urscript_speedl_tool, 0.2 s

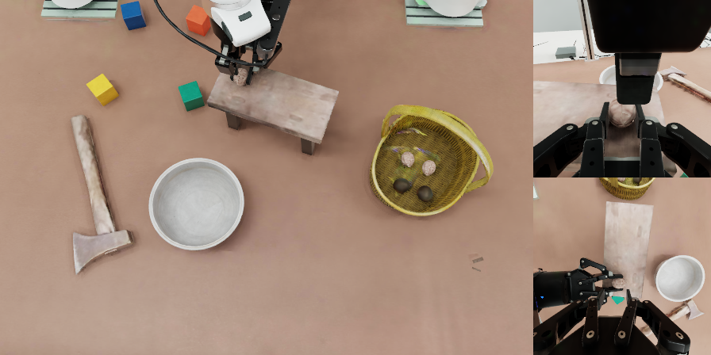R -66 768 501, -1 100 3, -29 2 -96, 49. L -59 825 496, -27 29 -92, -96 0 28, 32. Camera 1033, -1 95 31, 100 1 0

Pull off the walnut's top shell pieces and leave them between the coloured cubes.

speedl(in_tool([-0.002, -0.001, 0.000, 0.00, 0.00, 0.00]), a=5) # right
rq_move(112) # right
speedl(in_tool([0.000, 0.000, 0.000, 0.00, 0.00, 0.00]), a=5) # left
rq_move(255) # left
